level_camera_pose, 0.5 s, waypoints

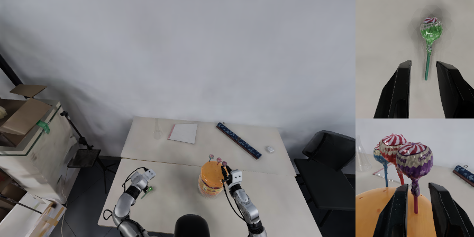R 271 805 420, -27 5 96, 96 0 27, 16. L -159 993 385, 15 98 15, 71 0 -71, 21. Camera 1064, 2 72 69, 100 -3 0
R568701355473505596596500527016 L460748346515598515571500429021

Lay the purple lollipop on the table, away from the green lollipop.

R567701355472505596596500528000 L462743348523595521570498429021
